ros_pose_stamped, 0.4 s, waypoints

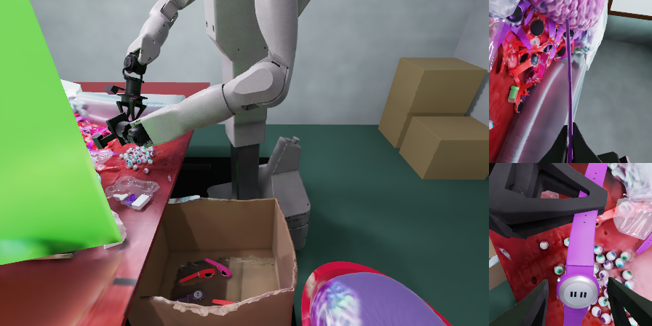R 491 64 185, 28 48 -83, 67 -72 -19, 50. L 554 107 183, 54 -82 -17, 20 -7 98, 3. Base. Camera 359 1115 633, -25 -79 -56, -95 31 0
right_pose: {position: {x: 0.4911, y: 0.0638, z: 0.1854}, orientation: {x: -0.899, y: -0.325, z: -0.224, w: 0.188}}
right_gripper: {position: 0.0501}
left_pose: {position: {x: 0.5541, y: 0.1066, z: 0.1831}, orientation: {x: 0.718, y: 0.267, z: 0.143, w: 0.627}}
left_gripper: {position: 0.0034}
base: {forward: 0.0000, left: 0.0000, turn_left: 0.000}

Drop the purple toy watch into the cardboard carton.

right_pose: {position: {x: 0.4793, y: 0.0512, z: 0.2102}, orientation: {x: -0.901, y: -0.325, z: -0.223, w: 0.180}}
right_gripper: {position: 0.0506}
left_pose: {position: {x: 0.5530, y: 0.1083, z: 0.1854}, orientation: {x: 0.720, y: 0.265, z: 0.137, w: 0.627}}
left_gripper: {position: 0.0000}
base: {forward: -0.0001, left: 0.0001, turn_left: 0.000}
